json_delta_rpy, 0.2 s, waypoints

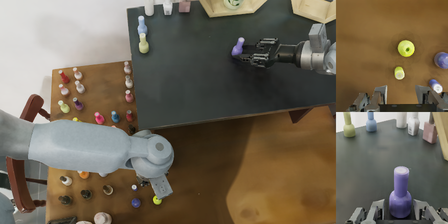R 601 -308 323, 53 70 -47, 80 -60 0, 39. L 285 3 113, 0 0 -100, -31 95 0, 39. Camera 114 -19 995, 42 -6 -91, -14 -99 0

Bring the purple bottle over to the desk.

{"right": {"position": {"x": -0.2, "y": 0.2, "z": 1.2}, "grip": 0.00}, "left": {"position": {"x": 0.0, "y": 0.2, "z": 0.0}, "rotation": {"roll": 0.0, "pitch": -0.1, "yaw": 0.0}, "grip": 0.39}}
